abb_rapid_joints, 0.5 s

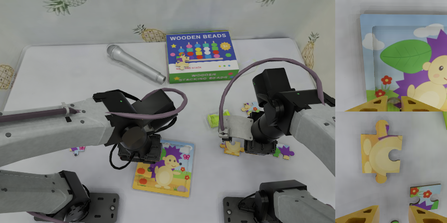R joints 8 60 32 -53 0 -75, 173 -207 59, 17 2 -99, 98 -13 16, 23. L joints -52 73 38 -48 1 -47, 127 65 51, 7 -10 -99, -9 -99 9, 10. Camera -77 -8 635, 50 3 -87, 4 -100 -2
T_ROB_R: MoveAbsJ [7.7,60.0,32.4,-53.0,0.4,-75.1], vmax, fine, tool0;
T_ROB_R: g_MoveTo 23.4;
T_ROB_L: MoveAbsJ [-52.2,73.4,38.2,-48.2,0.8,-46.8], vmax, fine, tool0;
T_ROB_L: g_MoveTo 10.2;

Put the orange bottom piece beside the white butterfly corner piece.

T_ROB_R: MoveAbsJ [-1.5,54.3,43.8,-67.1,-1.7,-84.3], vmax, fine, tool0;
T_ROB_R: g_MoveTo 24.5;
T_ROB_L: MoveAbsJ [-30.9,71.6,39.6,-51.0,0.9,-23.9], vmax, fine, tool0;
T_ROB_L: g_MoveTo 5.0;
